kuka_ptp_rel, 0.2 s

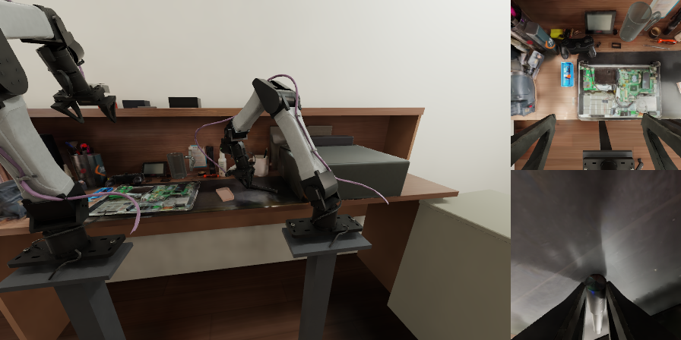R joints 33 124 87 -58 13 -25, 340 -136 20, 5 -24 -97, 84 -51 17, 19. L joints 13 73 91 -80 6 11, 269 352 310, 48 0 -88, 0 -100 0, 90. Camera -395 -64 338, 94 -13 -32, -14 -99 0

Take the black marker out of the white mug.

R: PTP_REL {A1 0.09, A2 -0.15, A3 -0.35, A4 0.37, A5 0.25, A6 0.04}
R: GRIP(17.1)
